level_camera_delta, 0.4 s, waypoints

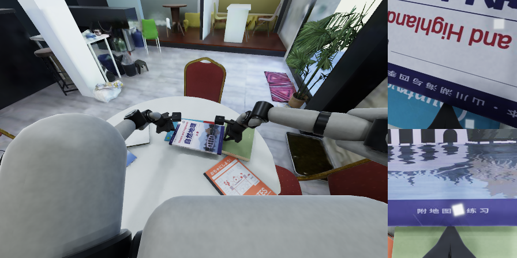R 157 533 439, -38 92 8, 27 2 96, 0. L -115 533 508, 48 85 24, 2 26 -97, 0. Base. Camera 590, 0 72 69, 100 0 0

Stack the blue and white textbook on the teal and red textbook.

R482499552501495500500 L478498538500495500500 B500500500
